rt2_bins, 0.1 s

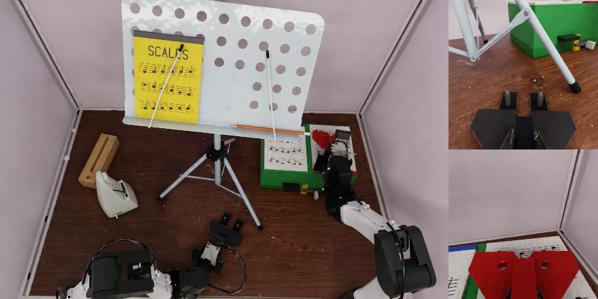R 473 -362 187, 96 -19 -23, -19 -98 1, 16. L 207 -7 50, 87 -47 -18, -48 -88 -4, 16. Camera -123 -12 1113, 53 0 -85, 1 -100 1

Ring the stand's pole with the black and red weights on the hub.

0 132 146 136 126 130 149 255 128 144 142 128 129 116 254
